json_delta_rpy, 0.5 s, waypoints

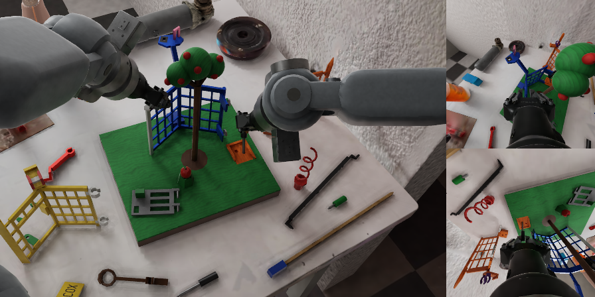R 576 -142 82, 50 -4 -87, 19 98 7, 13. L 640 15 159, 29 -49 -82, -85 -52 1, 24. Camera 66 184 845, 51 -28 -81, -38 -92 8

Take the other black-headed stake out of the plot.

{"right": {"position": {"x": 6.2, "y": -3.2, "z": 12.0}, "rotation": {"roll": -0.2, "pitch": -0.1, "yaw": 0.0}, "grip": 0.00}, "left": {"position": {"x": 0.0, "y": -0.1, "z": -0.2}, "rotation": {"roll": 0.0, "pitch": 0.1, "yaw": -0.1}}}
